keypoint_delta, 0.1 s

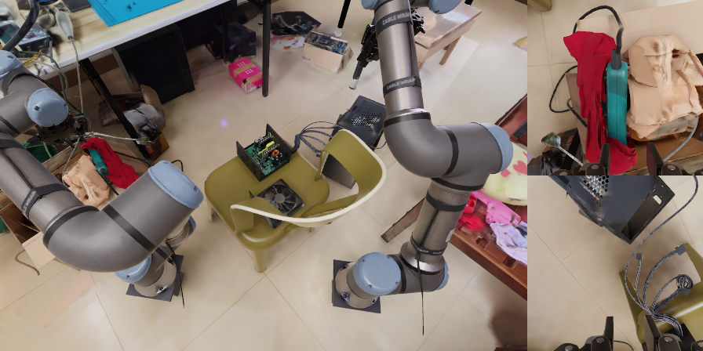R 338 569 807, -29 96 -4, 14 0 -99, 30. L -599 688 549, -6 99 10, -81 1 -58, 36. Camera 1225, 0 85 52, 100 -1 0

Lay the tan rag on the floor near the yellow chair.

R500500500500500505501500496 L464508444493500499500500504
